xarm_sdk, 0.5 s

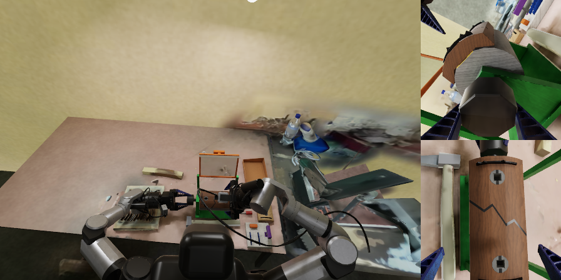R 356 -112 207, 31 48 -82, 93 0 36, 102. L 405 72 105, 0 -100 1, -45 -1 -89, 54. Camera -91 -22 1077, 70 -1 -71, 2 -100 3
right.set_servo_cartesian([355.9, -112.0, 206.7, 156.4, -26.5, 101.1])
right.set_gripper_position(842)
left.set_servo_cartesian([404.6, 71.7, 105.2, -89.5, -26.5, 179.9])
left.set_gripper_position(447)

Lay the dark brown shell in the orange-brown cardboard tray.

right.set_servo_cartesian([367.9, -87.9, 201.2, 157.1, -30.8, 102.2])
right.set_gripper_position(850)
left.set_gripper_position(244)
